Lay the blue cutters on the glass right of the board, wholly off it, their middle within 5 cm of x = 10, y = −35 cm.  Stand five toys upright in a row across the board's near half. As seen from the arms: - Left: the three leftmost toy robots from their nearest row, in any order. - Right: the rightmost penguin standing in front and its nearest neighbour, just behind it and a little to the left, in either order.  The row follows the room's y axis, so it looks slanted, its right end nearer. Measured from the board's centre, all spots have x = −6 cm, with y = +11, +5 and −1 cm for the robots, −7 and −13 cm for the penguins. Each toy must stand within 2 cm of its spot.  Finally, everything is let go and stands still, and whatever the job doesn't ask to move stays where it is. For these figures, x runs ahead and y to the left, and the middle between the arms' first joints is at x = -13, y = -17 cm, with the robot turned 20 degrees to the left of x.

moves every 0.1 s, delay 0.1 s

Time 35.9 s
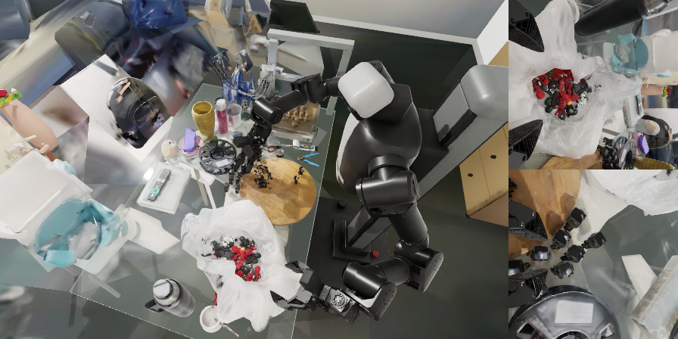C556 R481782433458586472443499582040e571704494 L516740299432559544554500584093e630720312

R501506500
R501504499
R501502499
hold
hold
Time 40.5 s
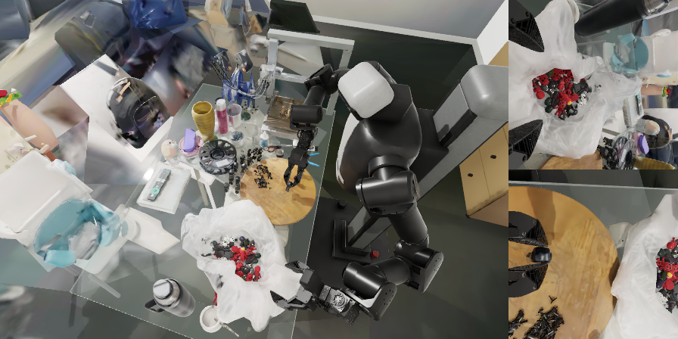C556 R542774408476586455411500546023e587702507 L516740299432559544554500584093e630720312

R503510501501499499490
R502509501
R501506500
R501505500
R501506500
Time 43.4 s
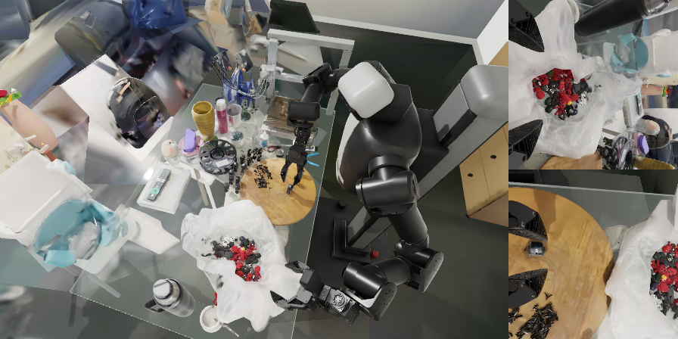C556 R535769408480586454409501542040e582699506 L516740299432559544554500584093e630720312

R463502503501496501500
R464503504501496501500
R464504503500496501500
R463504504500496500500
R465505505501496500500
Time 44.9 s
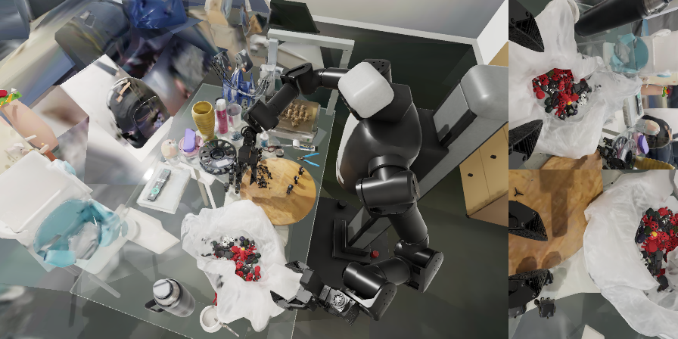C556 R487774411489586451402500522040e557689491 L516740299432559544554500584093e630720312

R487502501
R489501501
R491501502500499500500
R492500501
R493501502
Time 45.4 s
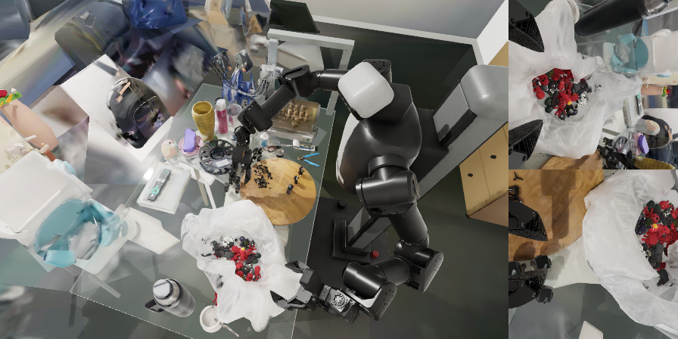C556 R482775411490587451402500520040e554688487 L516740299432559544554500584093e630720312

R494501501
R494501501
R495500500
R497500500
hold
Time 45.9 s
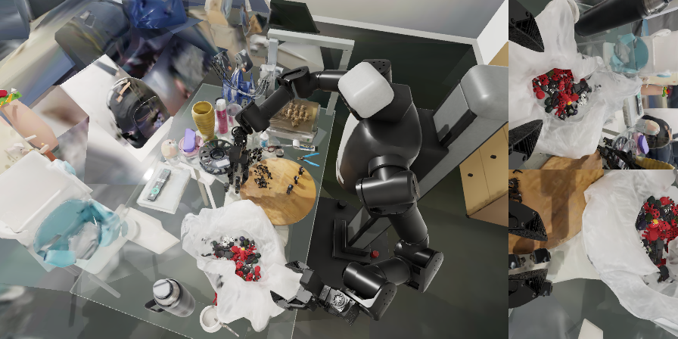C556 R479775411490587451402500520040e553689485 L516740299432559544554500584093e630720312

hold
hold
R500506500
R499512500
R501511501
R501510501
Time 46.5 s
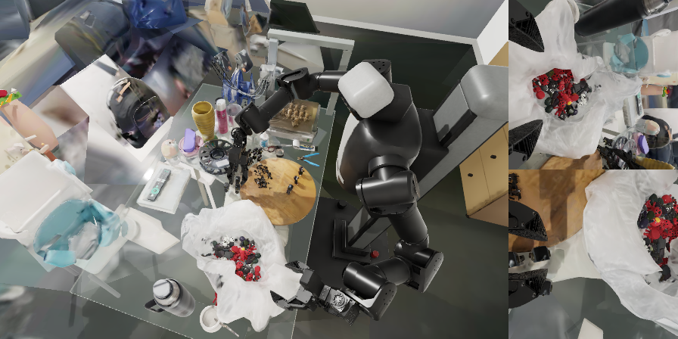C556 R479778411490587451402500520040e553690483 L516740299432559544554500584093e630720312

R500509500
R501510500
R501508500
R500507500
R500507500
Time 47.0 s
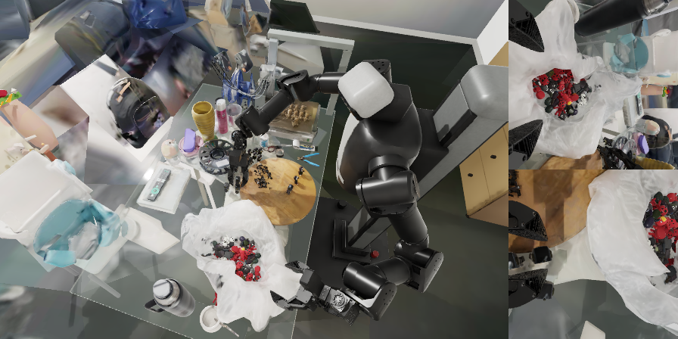C556 R479781411490587451402500520040e553691482 L516740299432559544554500584093e630720312

R500507500
R500507500
R500504500
R501502501
hold
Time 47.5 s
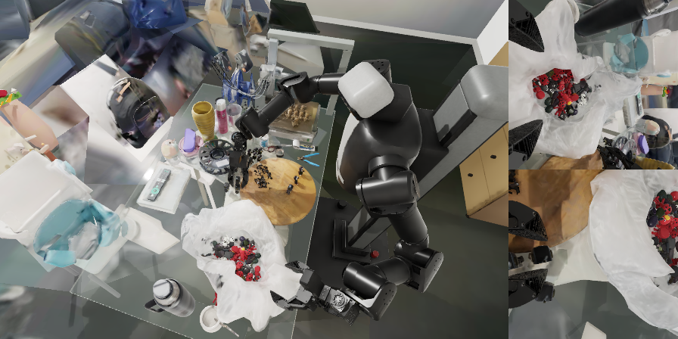C556 R479784411490587451402500520040e553692481 L516740299432559544554500584093e630720312

hold
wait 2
R500501501500499500471
R500500500500499500471
R500500501500500500479
R500500500500500500487
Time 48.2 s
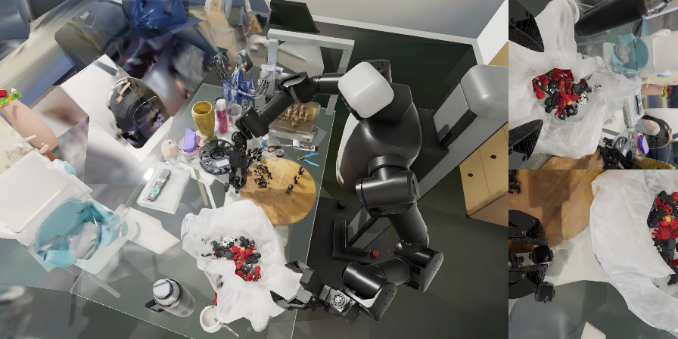C556 R479784411490586451402500519025e553692481 L516740299432559544554500584093e630720312

R500500500500500500487
R499500500500500500487
R498496500
R497492500
R498483499
R498475499
R500474498
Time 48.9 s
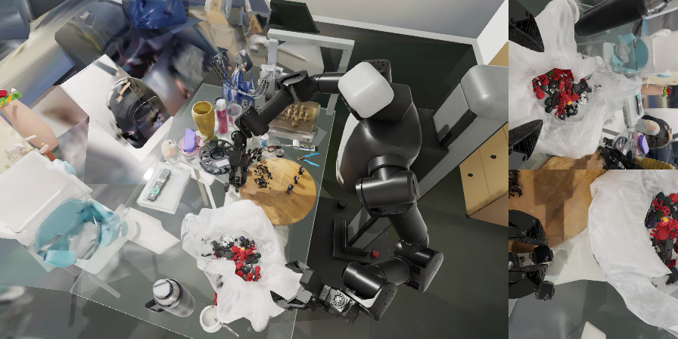C556 R479779411491587451402500519025e553690483 L516740299432559544554500584093e630720312

R502476497
R510481496499501500490
R514483495
R524488492500503500490
R530492489500504501490
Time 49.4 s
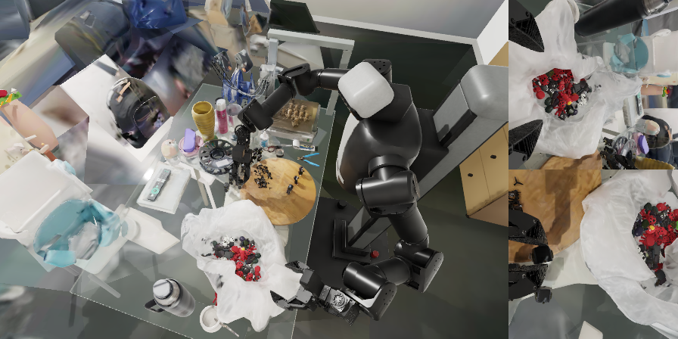C556 R485771410489587452403500522025e555688489 L516740299432559544554500584093e630720312

R526495489
R527497491499502500490
R530498491499505500490
R536498487499505499490
R522498492
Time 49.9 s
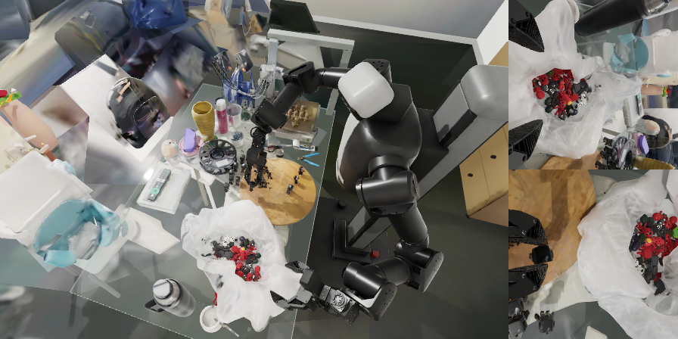C556 R501770406485587453404500530025e561691494 L516740299432559544554500584093e630720312

R521497491498502500490e512514503
R527498493499505501490e516519504
R537500488499505500490
R522499491
R521498491499502499490
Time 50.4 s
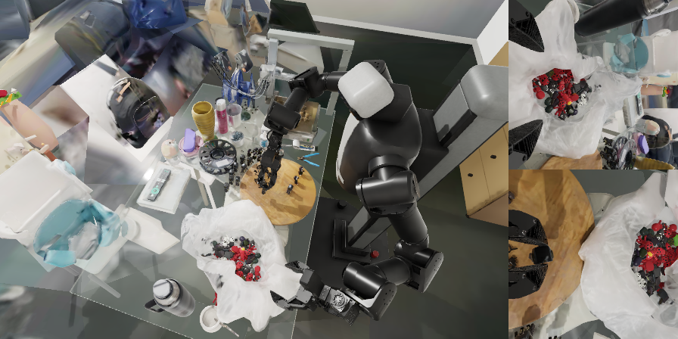C556 R514770401483587453406500535025e568699496 L516740299432559544554500584093e630720312

R527498492500504500490
R536498487498504500490
R523498490498502500490
R521502492499503499490
R522504493500504500490e509509499
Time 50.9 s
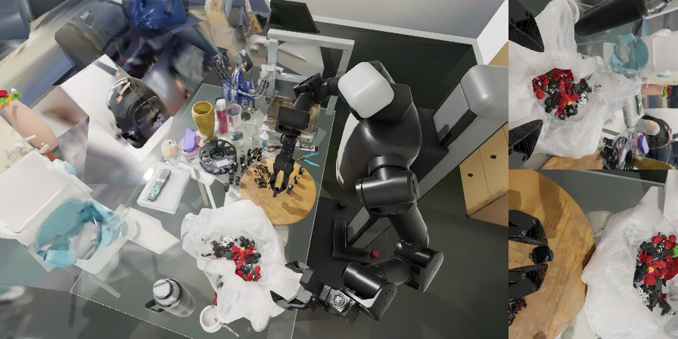C556 R525771399478587456409498542025e574706495 L516740299432559544554500584093e630720312

R525504490e507505501
R516508496500501500490
R513510497500502500490
R513510497
R507509498e500496504
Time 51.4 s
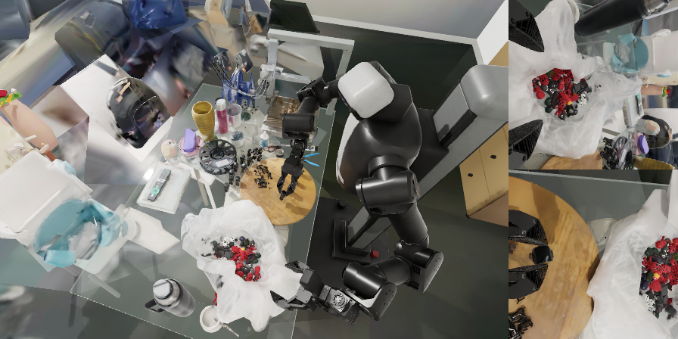C556 R535775396477586455410500544025e578709494 L516740299432559544554500584093e630720312

R502509500e497494505
R501509502
R501507501
R501506500
R501507501
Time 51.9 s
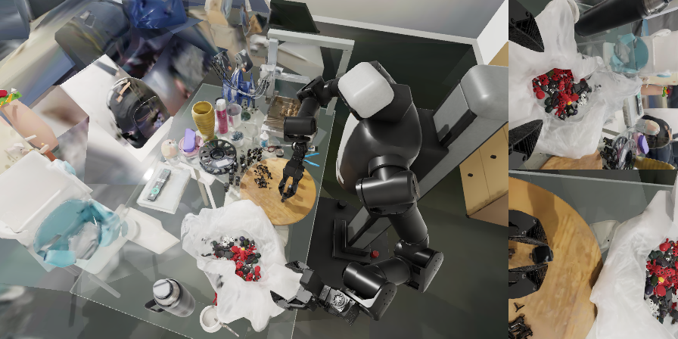C556 R535778396477586455410499544025e578709495 L516740299432559544554500584092e630720312

R501507500
R502506500
R501503500
hold
hold
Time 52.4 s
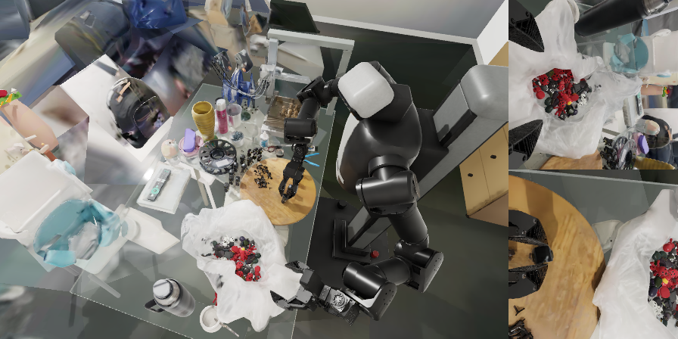C556 R536780396477586455410500544025e579709495 L516740299432559544554500584093e630720312

hold
R500500500500501500516
R500500500500501500516
R500500500500500499512
R499499500500500500505
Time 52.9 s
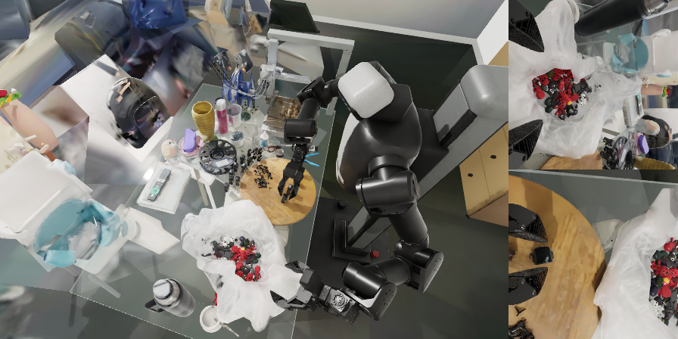C556 R536781396478587455411500545039e579709495 L516740299432559544554500584093e630720312

R499499499
R499498499
hold
R499487499
R499476499
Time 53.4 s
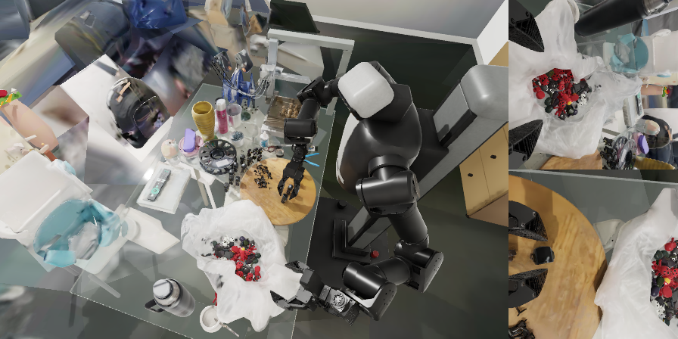C556 R537780396478587456411500545040e578709495 L516740299432559544554500584093e630720312

R495474498499501501500
R492479499499503501500
R490485502499504501500e493492502
R488488503499505500500e492490504
R477495512501509500500
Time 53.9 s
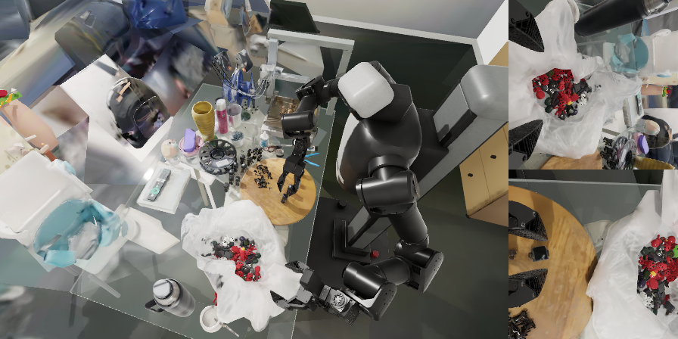C556 R534770397475586456413500550040e577708495 L516740299432559544554500584093e630720312

R468498515500513500500
R478498509500509501500
R479500509500510500500
R473502511499514500500e498499499
R475502511499512500500e498498501
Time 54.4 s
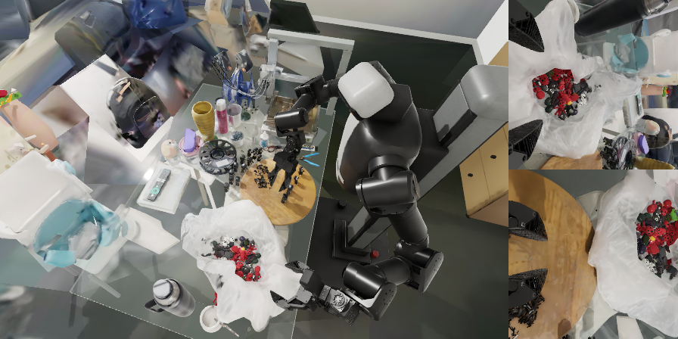C556 R520770403466586462426500567040e576708495 L516740299432559544554500584092e630720312

R478503512501512500500
R471503514500516500500
R479501508499511500500
R479502510500511500500
R472502511499516499500
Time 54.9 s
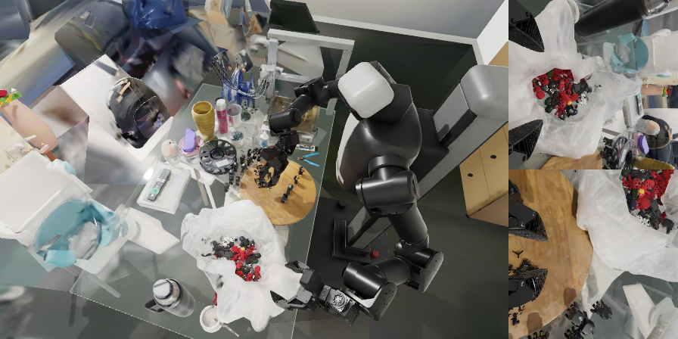C556 R508772409459586471442499582040e575709493 L516740299432559544554500584092e630720312

R479502509499511499500
R479502509500511500500
R472502512500515500500
R479501508499511500500
R479502509499511500500
